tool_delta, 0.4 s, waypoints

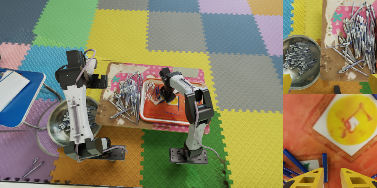R 162 945 458, 0 100 -1, 55 -1 -83, 19. L -222 667 416, 4 88 48, 100 -1 -5, 94. Camera 984, 1 89 46, 100 -1 0

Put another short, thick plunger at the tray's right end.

R496490530499499503501 L500500500500500500500
